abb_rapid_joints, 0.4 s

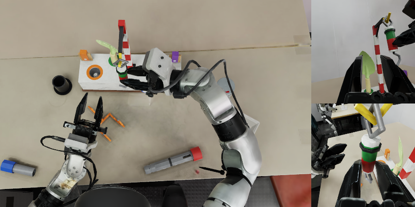R joints -70 -45 28 10 59 41 46, 348 16 248, 20 94 -27, 96 -24 -13, 21. L joints -5 36 -26 -24 -12 -22 22, 301 95 222, 84 -26 48, -23 -97 -11, 28. Camera 79 -54 924, 29 0 -96, 1 -100 0
T_ROB_R: MoveAbsJ [-69.5,-44.7,28.3,10.1,58.9,41.3,46.4], vmax, fine, tool0;
T_ROB_R: g_MoveTo 20.9;
T_ROB_L: MoveAbsJ [-5.1,36.2,-25.8,-23.7,-11.7,-21.7,22.2], vmax, fine, tool0;
T_ROB_L: g_MoveTo 28.2;

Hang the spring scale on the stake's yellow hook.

T_ROB_R: MoveAbsJ [-69.2,-44.1,27.3,11.5,57.9,37.8,47.0], vmax, fine, tool0;
T_ROB_R: g_MoveTo 0.0;
T_ROB_L: g_MoveTo 29.4;
